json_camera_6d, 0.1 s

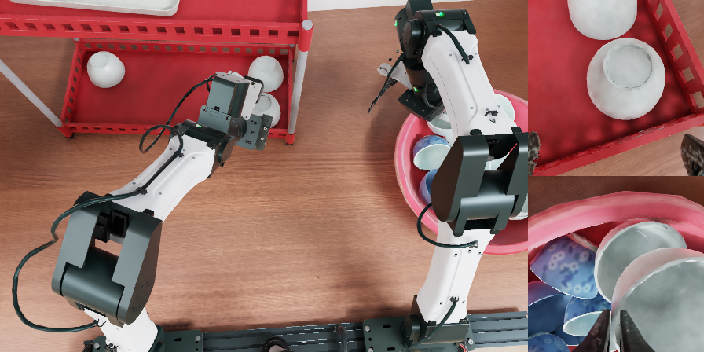R 337 -127 847, 47 34 82, 68 -73 -8, 5. L -39 -117 885, 23 -29 93, 94 33 -13, 83. Camera 899, 0 -33 -95
{"right": {"position": [0.337, -0.127, 0.847], "rotation": [-0.571, -0.591, 0.569, 0.676, -0.733, -0.083], "gripper": 0.005}, "left": {"position": [-0.039, -0.117, 0.885], "rotation": [0.266, -0.901, -0.342, 0.936, 0.326, -0.131], "gripper": 0.083}}

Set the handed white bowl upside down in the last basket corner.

{"right": {"position": [0.336, -0.126, 0.843], "rotation": [-0.568, -0.611, 0.551, 0.690, -0.719, -0.086], "gripper": 0.000}, "left": {"position": [-0.038, -0.116, 0.884], "rotation": [0.236, -0.910, -0.341, 0.939, 0.304, -0.161], "gripper": 0.082}}
